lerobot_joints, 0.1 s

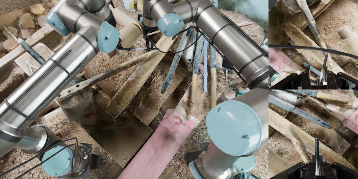R joints 112 -72 76 -94 -89 -66, 525 -24 296, 0 1 -100, -100 3 0, 11. L joints 52 -89 87 -99 -101 42, 483 118 386, 4 -27 -96, 99 16 0, 36. Camera -17 48 968, 42 1 -91, -2 -100 -2
{"right_j1.pos": 112.0, "right_j2.pos": -72.1, "right_j3.pos": 75.7, "right_j4.pos": -93.7, "right_j5.pos": -89.3, "right_j6.pos": -66.1, "right_grip.pos": 13, "left_j1.pos": 52.0, "left_j2.pos": -89.4, "left_j3.pos": 87.1, "left_j4.pos": -99.2, "left_j5.pos": -100.7, "left_j6.pos": 41.8, "left_grip.pos": 41}

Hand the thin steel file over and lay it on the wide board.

{"right_j1.pos": 115.2, "right_j2.pos": -73.0, "right_j3.pos": 74.6, "right_j4.pos": -91.5, "right_j5.pos": -90.2, "right_j6.pos": -73.9, "right_grip.pos": 0, "left_j1.pos": 52.0, "left_j2.pos": -89.4, "left_j3.pos": 87.1, "left_j4.pos": -99.2, "left_j5.pos": -100.7, "left_j6.pos": 41.8, "left_grip.pos": 40}
